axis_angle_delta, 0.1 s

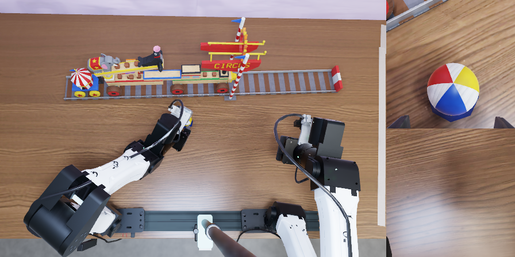R 205 -281 168, 41 -6 -91, -16 -99 -1, 70. L 300 41 64, 60 -36 -71, -51 -86 0, 53. Camera 40 21 912, 28 -2 -96, 0 -100 2

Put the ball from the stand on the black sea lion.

right gripper: 7.0
left position: 0.7 -0.4 -0.5; rotation: -0.81 -0.46 -0.35 0.4; gripper: 5.3
